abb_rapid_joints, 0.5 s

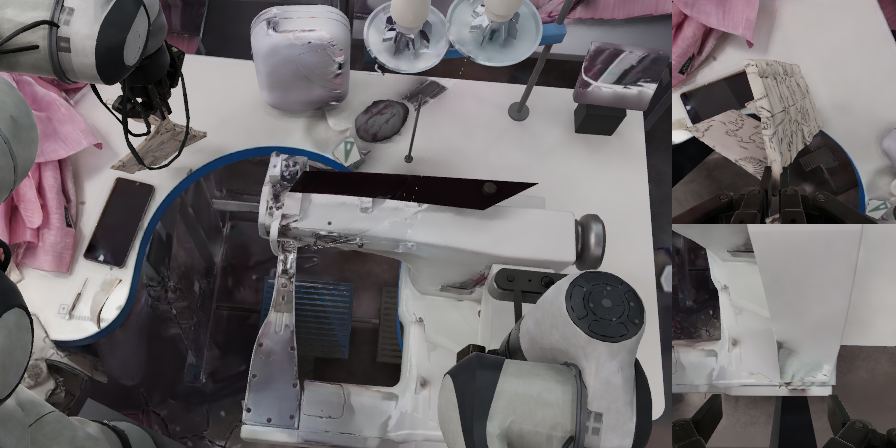R joints 17 -30 4 -155 3 124 -1, 337 -168 235, 0 0 -100, 33 -94 0, 87. L joints -7 -3 22 -126 0 121 -66, 489 442 249, -3 -1 -100, 99 -16 -2, 9. Camera 91 -32 1200, 33 15 -93, 42 -91 0
T_ROB_R: MoveAbsJ [17.1,-29.9,4.4,-154.8,3.1,124.1,-0.7], vmax, fine, tool0;
T_ROB_R: g_MoveTo 87.5;
T_ROB_L: MoveAbsJ [-6.6,-3.3,21.8,-126.4,0.3,121.1,-65.8], vmax, fine, tool0;
T_ROB_L: g_MoveTo 9.2;

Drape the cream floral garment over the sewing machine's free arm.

T_ROB_R: g_MoveTo 87.8;
T_ROB_L: MoveAbsJ [-7.8,-14.0,18.2,-135.1,10.3,114.2,-60.9], vmax, fine, tool0;
T_ROB_L: g_MoveTo 0.3;
